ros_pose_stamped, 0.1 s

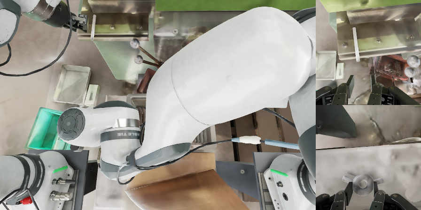R 126 208 29, 1 -1 -100, 100 -6 1, 41. L 468 302 261, 39 -4 -92, -12 -99 0, 34. Camera 62 23 723, 29 2 -96, 1 -100 -2
right_pose: {position: {x: 0.1257, y: 0.2083, z: 0.0292}, orientation: {x: 0.730, y: 0.684, z: 0.001, w: 0.008}}
right_gripper: {position: 0.0407}
left_pose: {position: {x: 0.4679, y: 0.3021, z: 0.2613}, orientation: {x: 0.978, y: -0.058, z: 0.201, w: 0.010}}
left_gripper: {position: 0.0344}

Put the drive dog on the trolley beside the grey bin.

right_pose: {position: {x: 0.1248, y: 0.2072, z: 0.0295}, orientation: {x: 0.730, y: 0.683, z: -0.003, w: 0.006}}
right_gripper: {position: 0.0055}
left_pose: {position: {x: 0.4681, y: 0.3021, z: 0.2614}, orientation: {x: 0.978, y: -0.058, z: 0.201, w: 0.010}}
left_gripper: {position: 0.0342}
